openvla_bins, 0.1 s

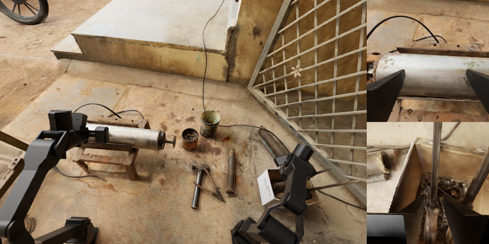R 476 262 769, 46 48 75, 17 78 -60, 26. L -373 34 720, 3 -18 98, 100 4 -2, 86. Camera 863, 1 -62 -78

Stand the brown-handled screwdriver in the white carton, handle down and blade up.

129 126 126 128 128 128 78 128 128 128 128 128 128 255
